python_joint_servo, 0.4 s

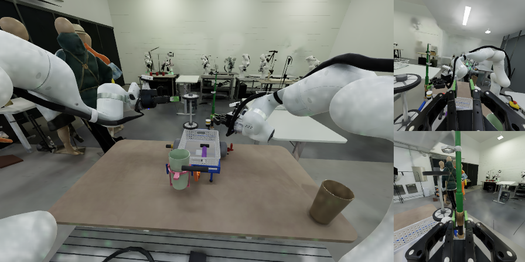R joints 1 21 18 -108 133 137 -149, 726 -85 236, 66 75 -1, 75 -66 -1, 20. L joints 29 7 -36 -114 -94 92 107, 549 95 387, -4 -99 10, -97 6 25, 35. Camera -102 -27 571, 88 4 -47, 6 -100 1
right.servo_j([0.021, 0.364, 0.318, -1.879, 2.319, 2.394, -2.597])
right.gripper.move(0.020)
left.servo_j([0.514, 0.114, -0.622, -1.993, -1.642, 1.602, 1.866])
left.gripper.move(0.035)

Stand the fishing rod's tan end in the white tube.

right.servo_j([0.025, 0.376, 0.311, -1.877, 2.324, 2.381, -2.608])
right.gripper.move(0.000)
